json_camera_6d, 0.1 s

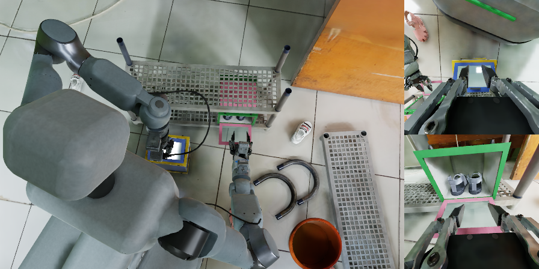R 173 -6 1517, 6 -77 63, 100 6 -2, 56. L -148 81 1272, -2 50 86, -99 -11 4, 28. Camera 1521, 0 -29 -96
{"right": {"position": [0.173, -0.006, 1.517], "rotation": [0.022, -0.632, -0.775, 0.998, 0.062, -0.022], "gripper": 0.056}, "left": {"position": [-0.148, 0.081, 1.272], "rotation": [-0.119, 0.856, -0.502, -0.993, -0.113, 0.044], "gripper": 0.028}}

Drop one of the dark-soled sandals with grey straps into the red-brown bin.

{"right": {"position": [0.175, -0.013, 1.514], "rotation": [0.023, -0.628, -0.778, 0.998, 0.065, -0.023], "gripper": 0.055}, "left": {"position": [-0.150, 0.090, 1.272], "rotation": [-0.118, 0.853, -0.508, -0.993, -0.115, 0.038], "gripper": 0.028}}
